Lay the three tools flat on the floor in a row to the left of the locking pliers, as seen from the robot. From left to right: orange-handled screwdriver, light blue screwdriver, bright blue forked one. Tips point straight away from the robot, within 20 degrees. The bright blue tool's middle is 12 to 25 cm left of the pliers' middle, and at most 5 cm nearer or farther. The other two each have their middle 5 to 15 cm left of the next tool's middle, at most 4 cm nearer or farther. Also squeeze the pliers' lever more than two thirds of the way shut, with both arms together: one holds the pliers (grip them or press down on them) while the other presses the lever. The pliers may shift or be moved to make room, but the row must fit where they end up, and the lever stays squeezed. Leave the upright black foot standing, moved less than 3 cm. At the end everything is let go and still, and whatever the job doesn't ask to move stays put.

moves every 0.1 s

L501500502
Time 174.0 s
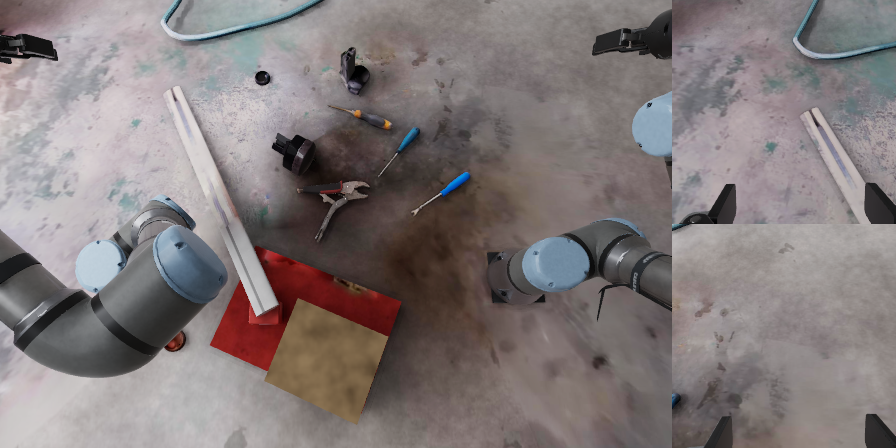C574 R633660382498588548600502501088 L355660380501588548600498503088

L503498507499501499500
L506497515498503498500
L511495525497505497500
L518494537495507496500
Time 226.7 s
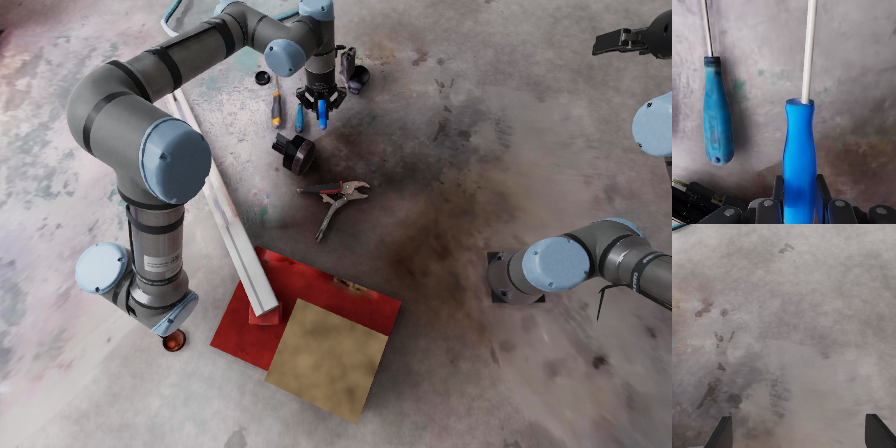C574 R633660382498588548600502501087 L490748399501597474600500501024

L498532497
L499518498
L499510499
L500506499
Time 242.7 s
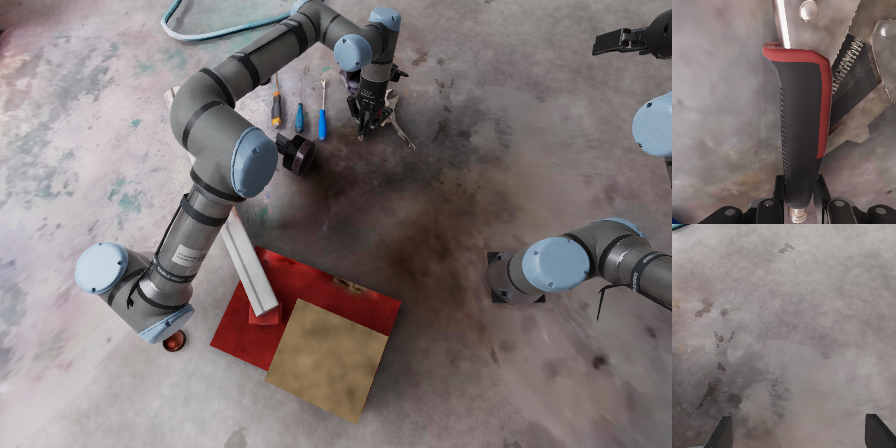C574 R633660382498588548600502501087 L520761394490590457587487453023

L501501502
hold
hold
hold
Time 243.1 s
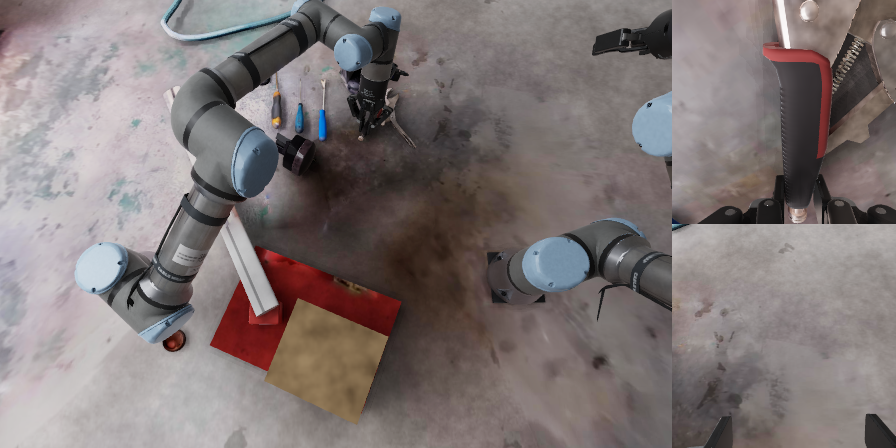C574 R633660382498588548600502501087 L520761395490590457588488454023

hold
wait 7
R496504504
R486516515
R468534530499501500500
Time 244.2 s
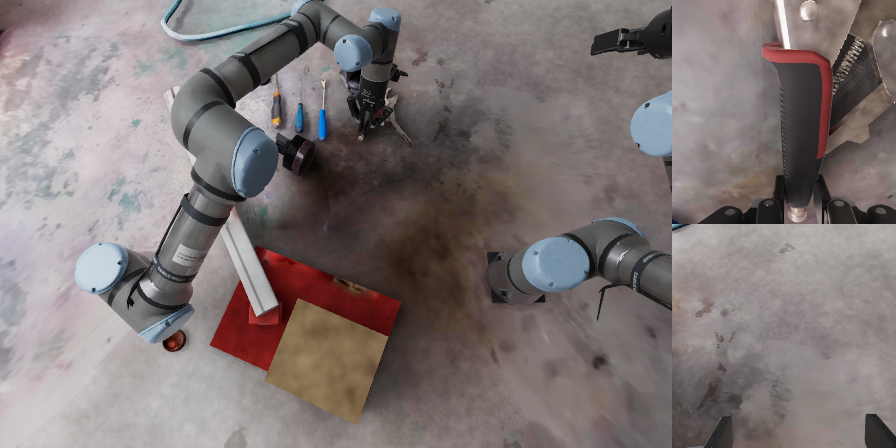C574 R632662383498588548600502501087 L520762395489590457588488454023

R447557545498501499500
R424581555
R434570544
R418587542499501499500
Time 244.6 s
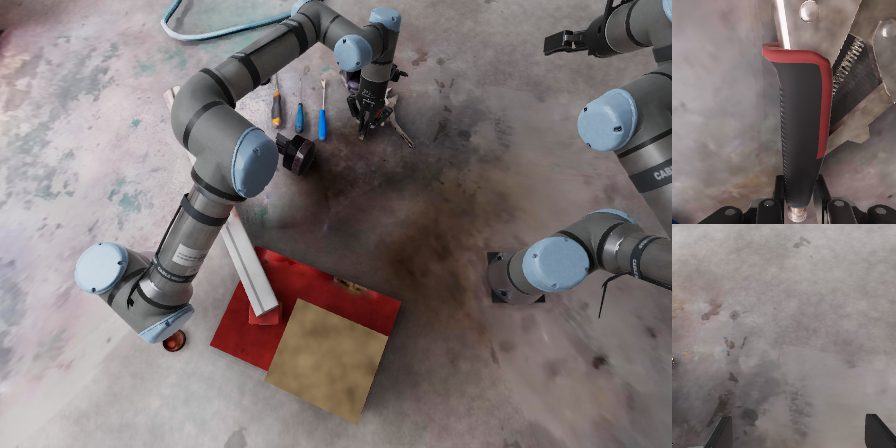C574 R617677395499589546600501500087 L520762395489590457588488454023

R405602534500502498500
R421585525
R409601515
R433575507
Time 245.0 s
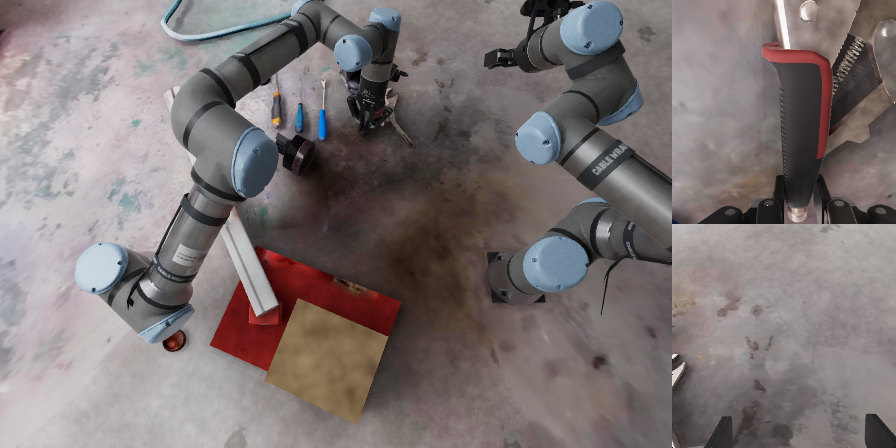C574 R597699402501589546600500499087 L520762395489590457588488454023

R422590497502500499500
R416602485504500499500
R432583484503500499500
R431591473505500499500
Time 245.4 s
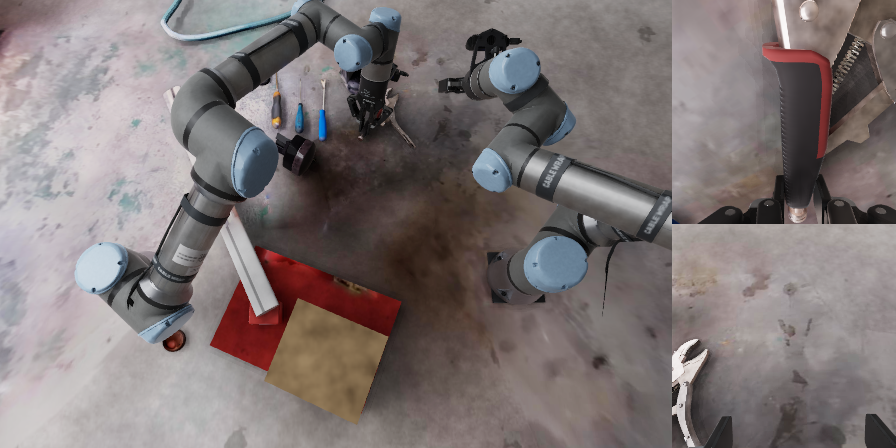C574 R578721400502588548600499499087 L520761395490590457588488454023

R437590464506500500500
R442589458507499501500
R451582455507499501500
R463568459506499501500
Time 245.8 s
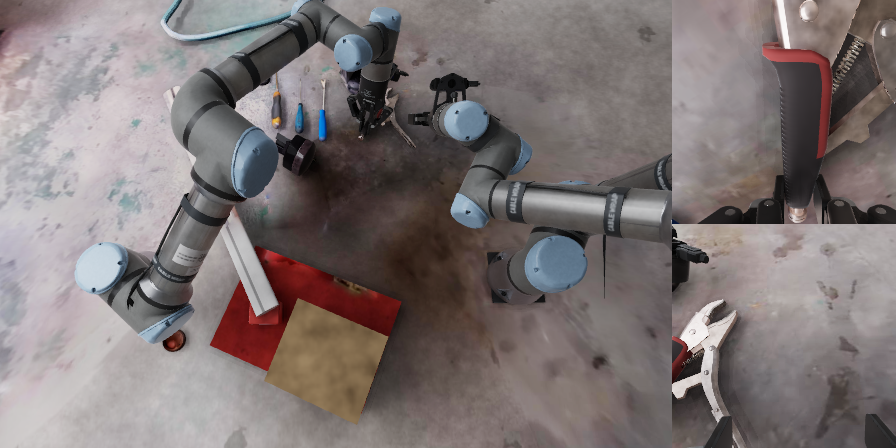C574 R564742391501585552600499499087 L520761395490590457588488454023

R475549467505499501500
R485531478503499501500
R492518487
R496509493
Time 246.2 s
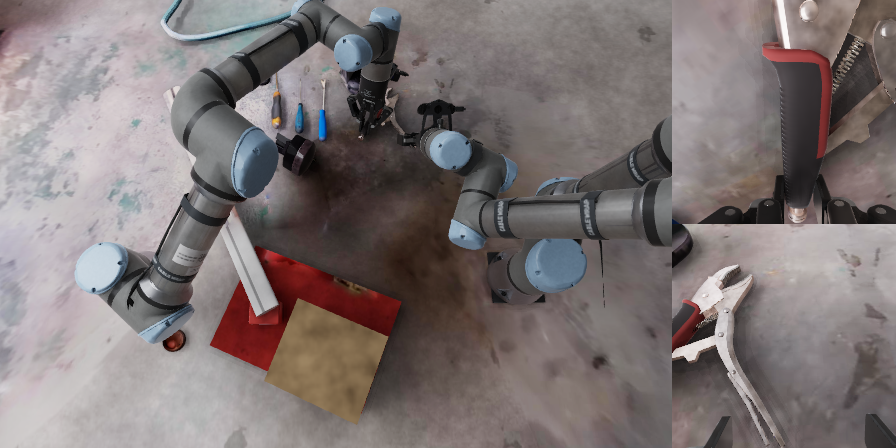C574 R559751385500584555600500500087 L520761395490590457588488454023

R498504497
R499502499
hold
hold
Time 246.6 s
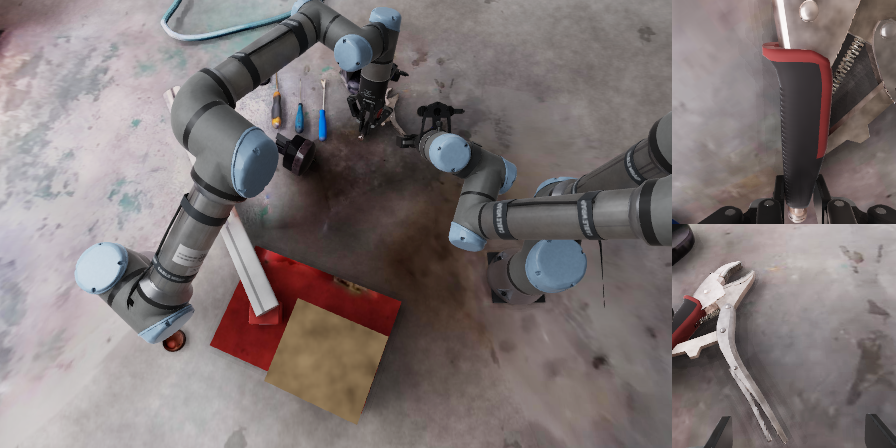C574 R559752385500583555600500500087 L520761395490590457588488454023

hold
hold
hold
R499503501500501500460 L500501500501500502490
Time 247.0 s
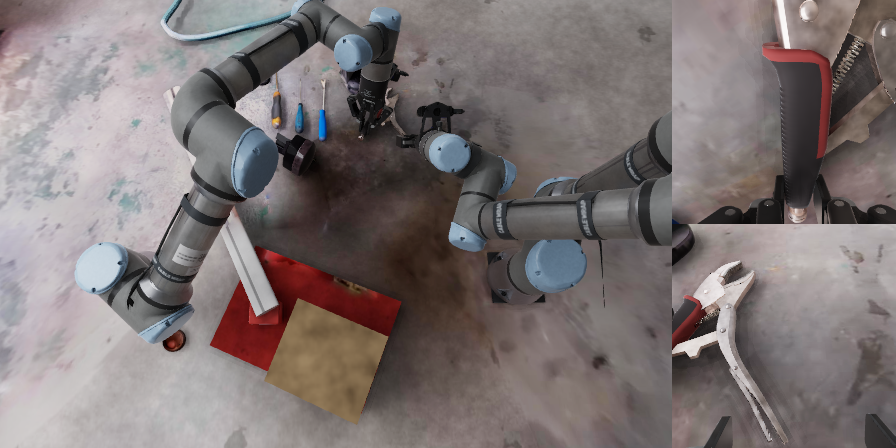C574 R559752385500583555600500500087 L520761395490590457588488454023

R498505503500501500460 L500502500502500504490
R496508504500502500460 L500503499503500507490
R495509505 L500505499504500508490
R495511507500502500460 L500507499504500509490
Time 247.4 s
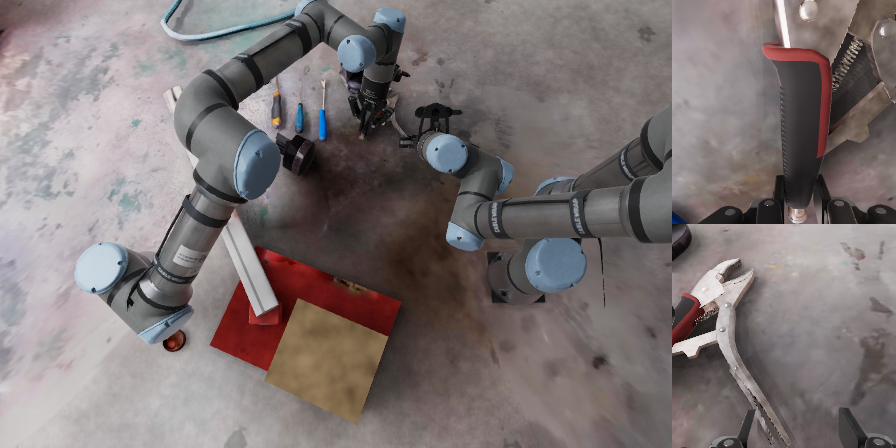C574 R558754385501583555600500499053 L520761395486590460588493453023

R497513509500502500460 L500507499505500509490
R498514510500501500460 L500506499504500507490
R499515511501501500460 L500505499503500505490
R499516512500500500466 L499505499501500503490
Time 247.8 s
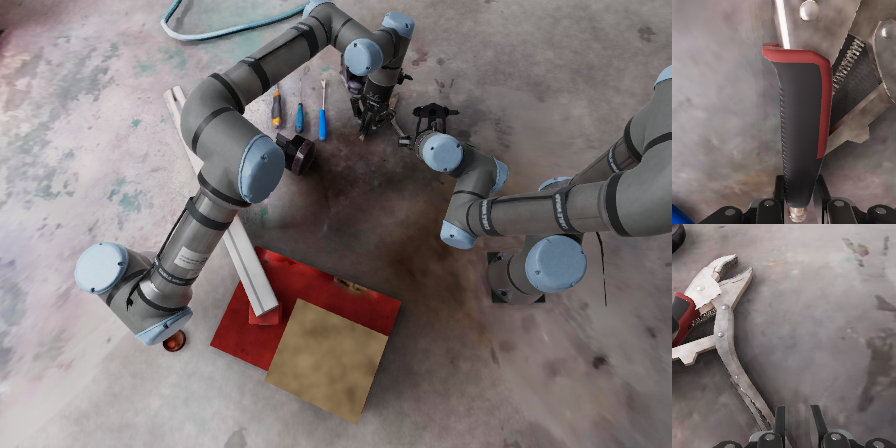C574 R558757387502583555600500498014 L521762395480591463588500453023

R499516512500500500480 L499504499
R499515512500500500492 L499504500
R499515511500500500493 L499504500
R499512509 L499503500
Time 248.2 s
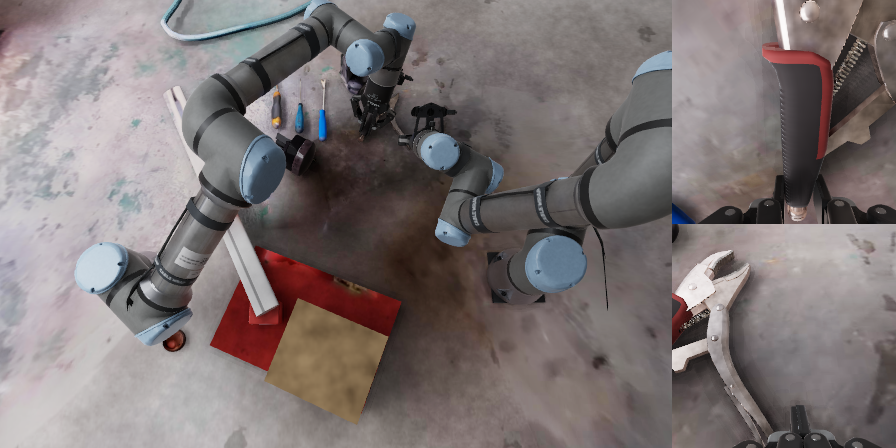C574 R558761390502583555600500497000 L521762395479591463588501453023

R499510507 L499503500
R494507501
R489504496
R490502495
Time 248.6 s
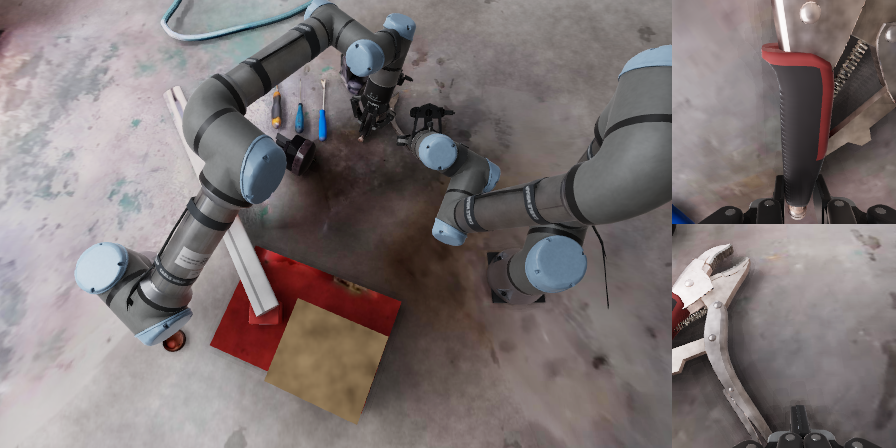C574 R557763391502583555600500497000 L520763395479591463588501453023

R489500495
R490500495
R489500496
R489500496
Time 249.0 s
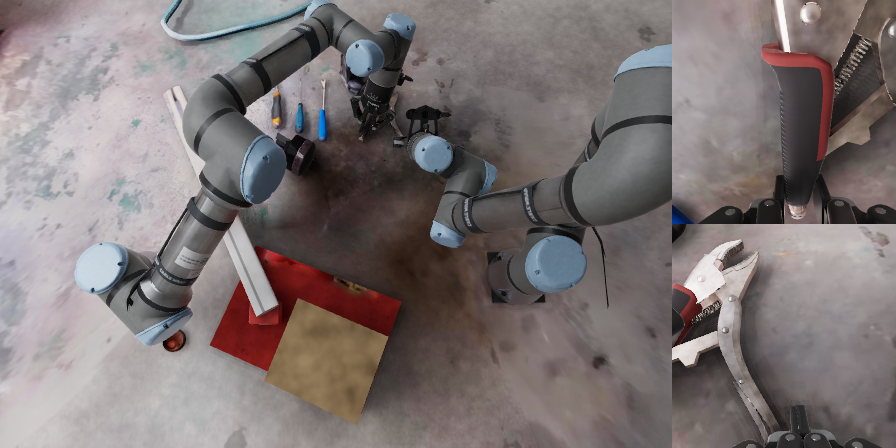C574 R555763390502583556600500497000 L520763395479591463588501453023

R488500496
R487500497
R487500497
R486500497
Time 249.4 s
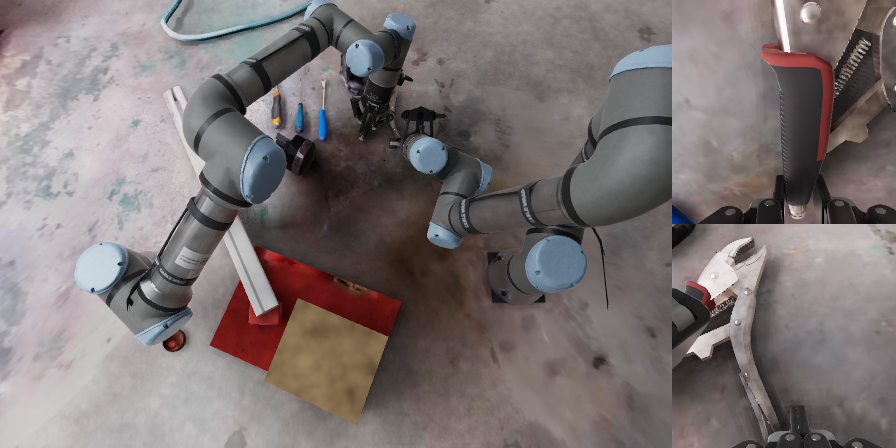C574 R551763389501583556600500497000 L520763395479591463588501453023

R485500498
R485500498
R484500499
R484500499
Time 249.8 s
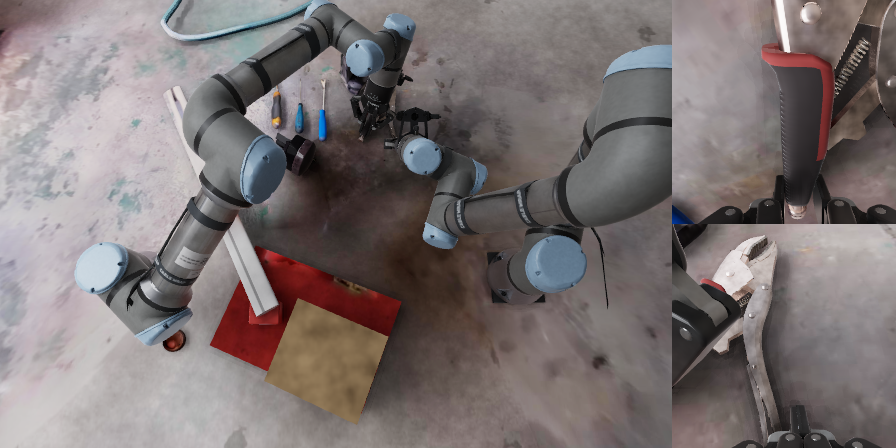C574 R548763388501583556600500497000 L520763395479591463588501453023

R483500500
R482500500
R482500501
R483500501
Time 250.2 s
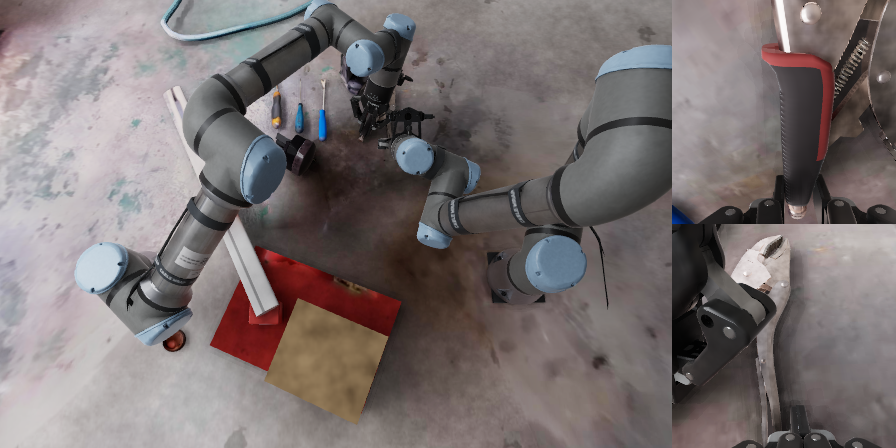C574 R544763388501583556600500497000 L520763395479591463588501453023

R486500501
R489500501
R492500501
R495500500
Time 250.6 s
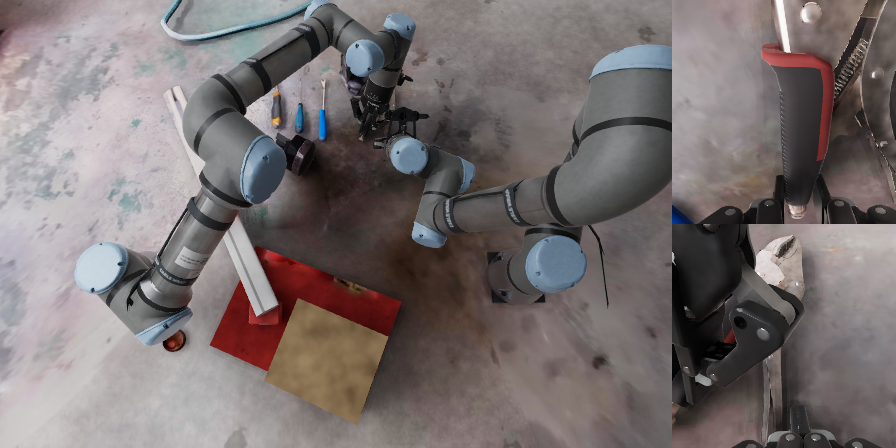C574 R541763389501583556600500497000 L520763395479591463588501453023

R497500500
R499500500
R501500500 L500501500500500500515
R502500500 L500500500500500500515
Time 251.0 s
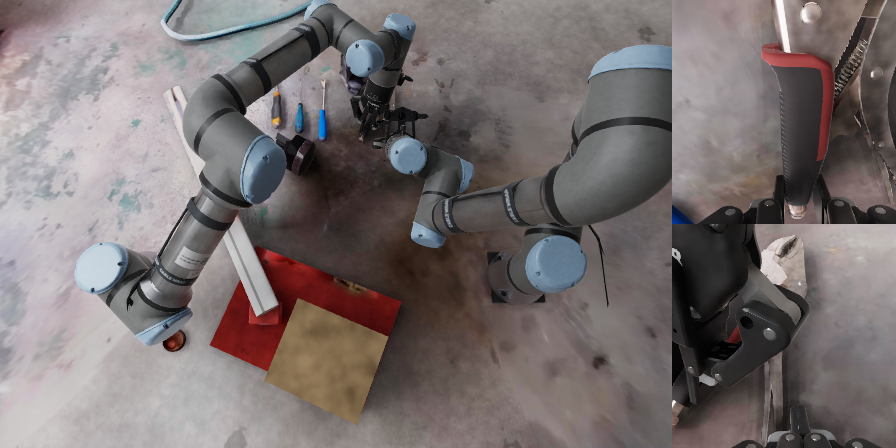C574 R540763389502583556600500497000 L520763395479591463588501453023

R503500500 L500500500500500500515
R504500500 L500500500500500500515
R504492495 L502492503500500500510
R503484489 L504483506
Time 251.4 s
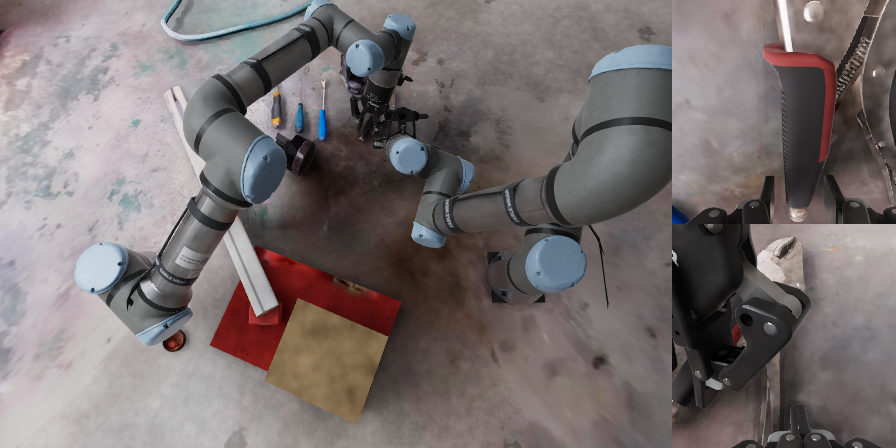C574 R541763388502583555600500497000 L520763395479590463588502453038

R502481488 L505478508500500500510
R501482488 L506476510500500500510
R501484489 L505477510500500500510
R501487491 L505478509500500500510
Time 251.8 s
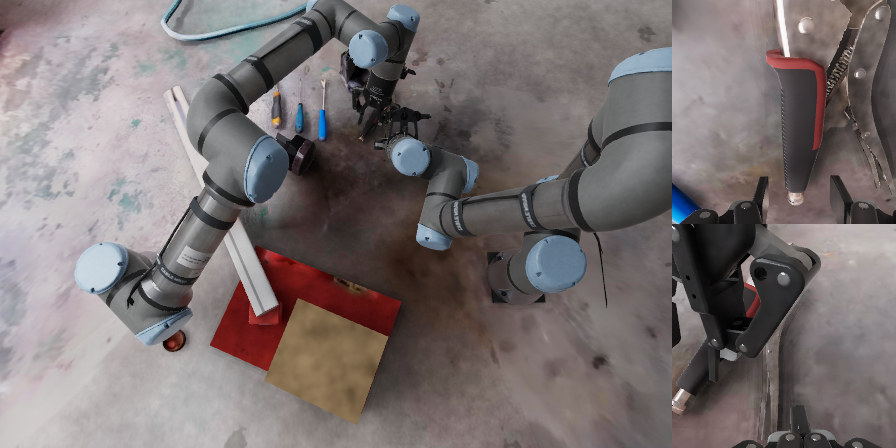C574 R541759386502583555600500497000 L522757397479590463588502453047

R501489492 L504479509
R501490493 L504481508
R501491494 L504483507
R500492495 L503484506
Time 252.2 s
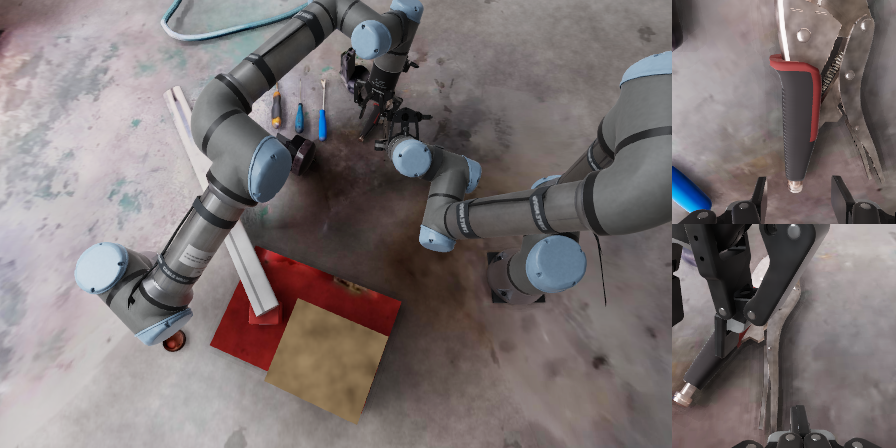C574 R541756384502583555600500497000 L523753399479590463588502453048

R500493495 L503486506
R500493496 L503487505
R500493496500500500540 L502491504
R500492495500500500540 L501494503
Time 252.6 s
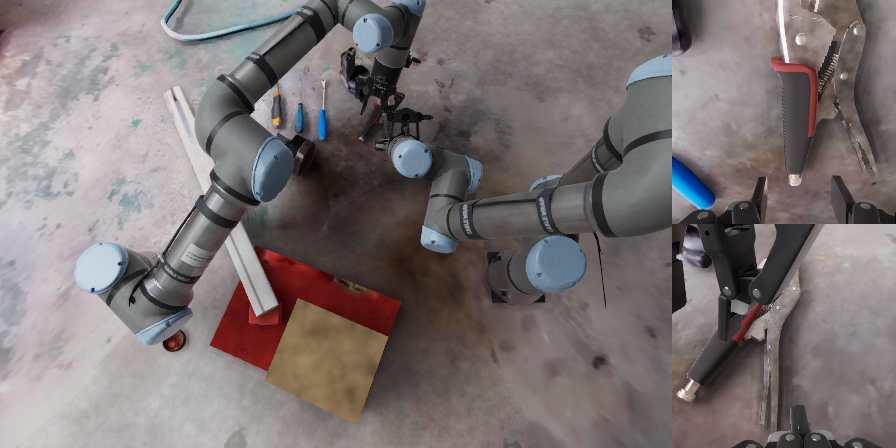C574 R541755383502583555600500497000 L523750400479590463588502453048

R500492495500500500540 L501496502
R500492495500500500540 L500498501
R500493496500500500533
R501493496500500500518
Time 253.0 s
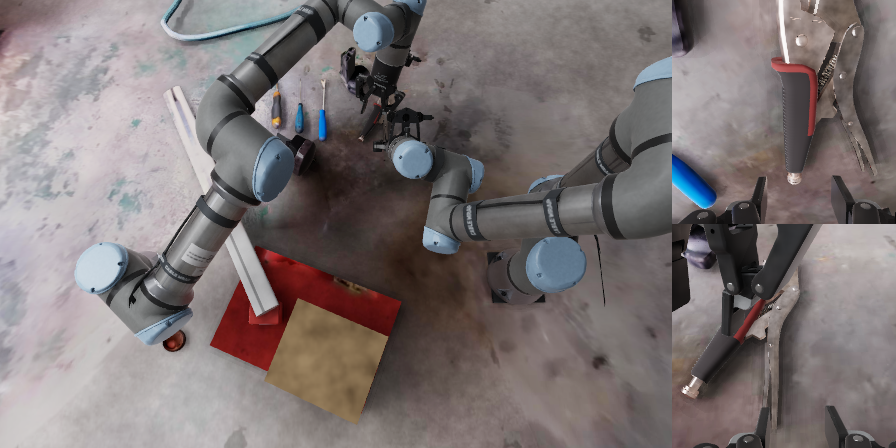C574 R541753382502583555600500497040 L524749400479590463588502453048

R500494497500500501507
R500494497500500501507
R500495497
R501496497
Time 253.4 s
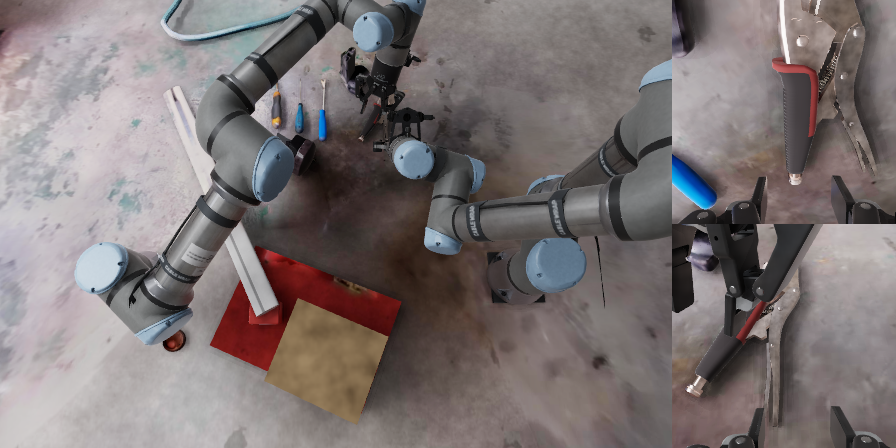C574 R541752381501583556600500497048 L523750400479590463588502453048

R501496497
R501496497
R501496497 L501498500
R501496497
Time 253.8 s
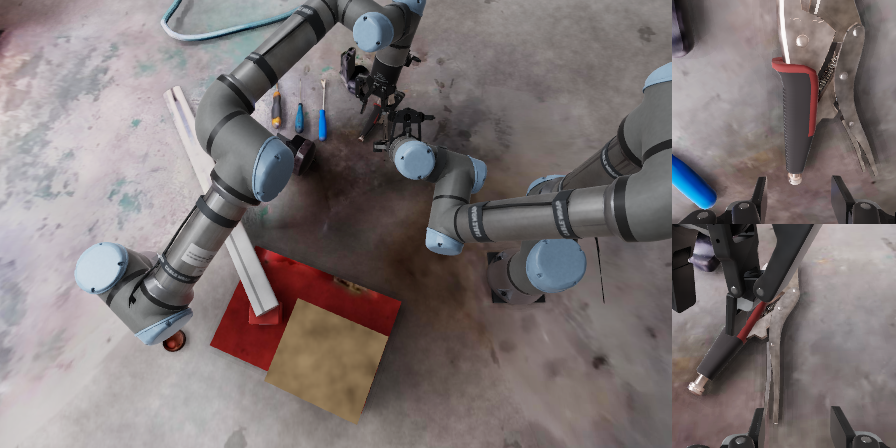C574 R541751381501583555600500497048 L523750400479590463588502453048

R501496497
R501496497
R501496497
R501496498
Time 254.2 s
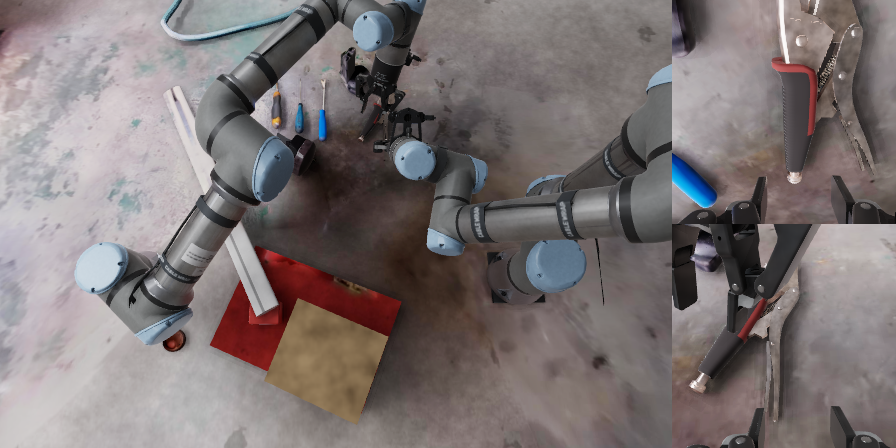C574 R541750380501583555600500497048 L524749400479591463588502453048

R501497498
R501498499
L500502500
L499502500
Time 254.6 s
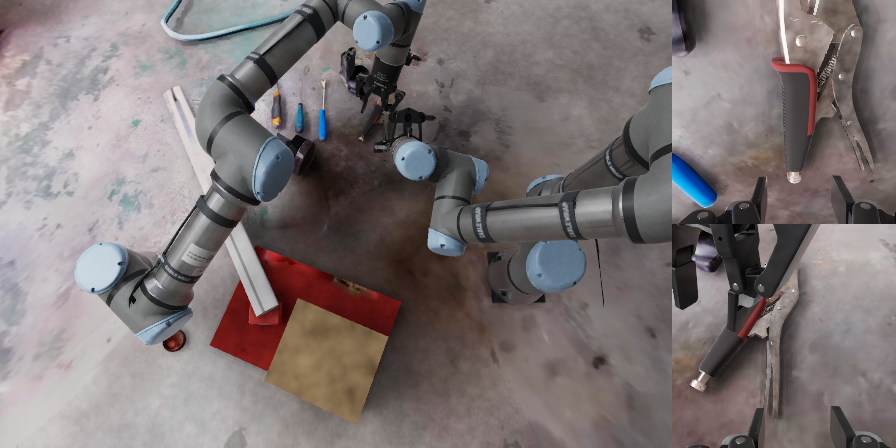C574 R541750380501583555600500497048 L524749400479591463588502453048

hold
hold
hold
hold
hold
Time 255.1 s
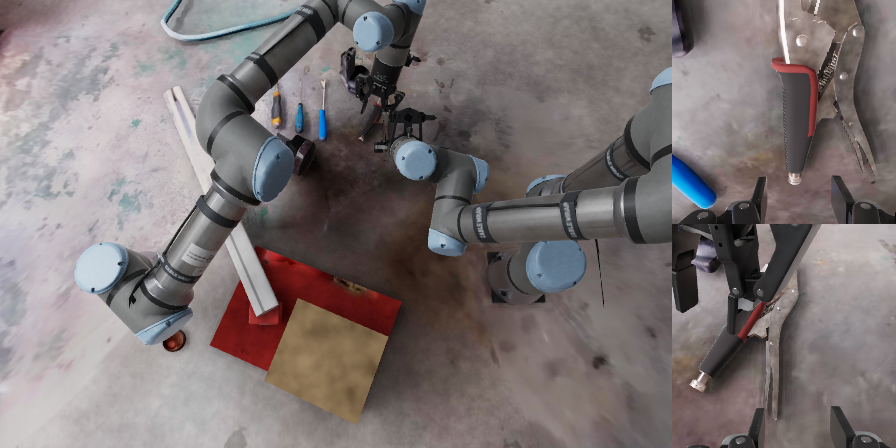C574 R541749380501583555600500497048 L523750400479590463588502453048

hold
hold
hold
hold
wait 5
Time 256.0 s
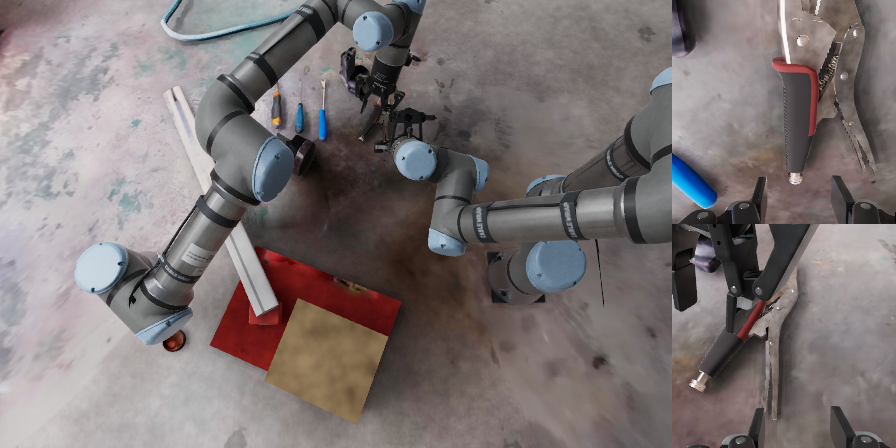C574 R541749379501583555600500497048 L523749400479590463588502453048

hold
hold
hold
hold
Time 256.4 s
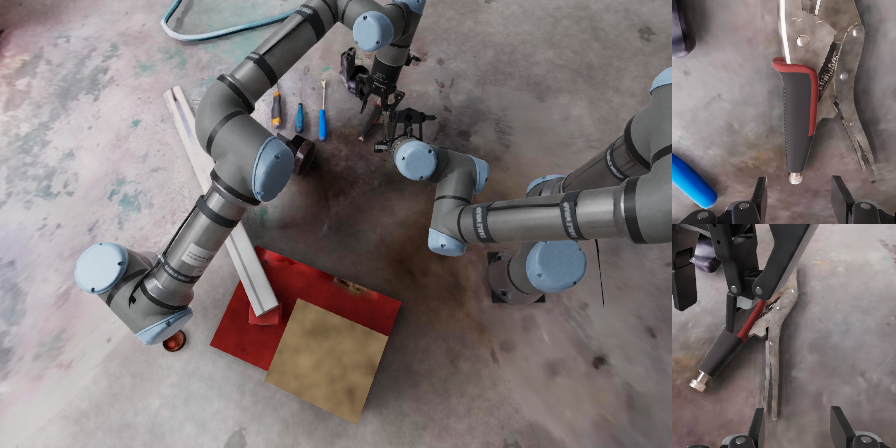C574 R541749379501583555600500497048 L523749400479590463588502453048

done
